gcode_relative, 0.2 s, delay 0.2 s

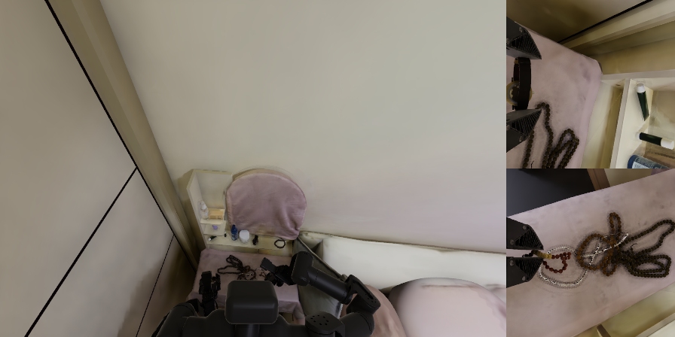R 308 -98 90, 14 35 -93, 93 -37 0, 10. L 282 221 95, 70 20 -69, 27 -96 0, 62. Camera -56 3 1339, 69 3 -72, 8 -100 4

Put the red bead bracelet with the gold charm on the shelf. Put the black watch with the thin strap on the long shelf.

T1 G91 G1 X-0.4 Y-0.4 Z-0.4 A0.0 B0.0 C0.0 S0.0
T2 G91 G1 X0.1 Y-0.5 Z-0.3 A-0.1 B0.1 C-0.1 S53.3
